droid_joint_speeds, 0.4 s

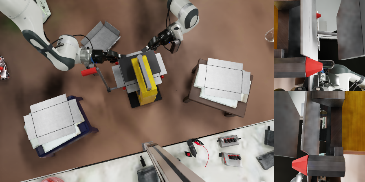R joints 13 33 18 -125 131 111 -83, 486 -25 171, 27 96 4, 3 3 -100, 6. L joints -18 25 -10 -137 -136 106 82, 476 89 170, 37 -93 1, -3 0 100, 6. Camera 872 -43 1078, -20 5 -98, 23 97 0

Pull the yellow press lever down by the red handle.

[0.00, -0.04, 0.00, -0.05, 0.01, -0.01, 0.01, 0.52, 0.00, -0.02, -0.01, -0.04, -0.03, -0.01, 0.02, 0.52]
